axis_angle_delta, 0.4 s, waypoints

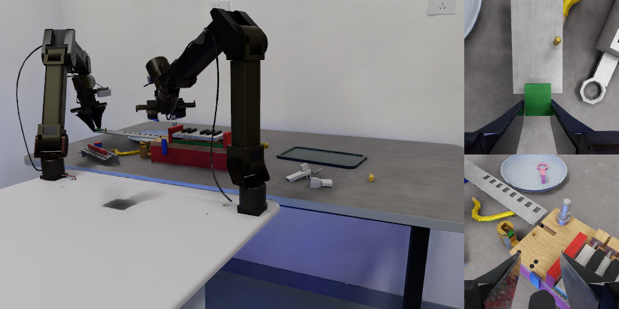R 244 82 152, 64 51 -58, 63 -78 0, 37. L 347 458 76, 1 -26 -97, -100 1 -1, 24. Camera -817 -631 371, 88 40 -26, 41 -91 -1

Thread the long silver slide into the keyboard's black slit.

right position: 0.0 0.0 0.0; gripper: 3.8
left position: 0.0 -0.4 0.1; rotation: -0.93 -0.25 0.25 0.7; gripper: 0.0
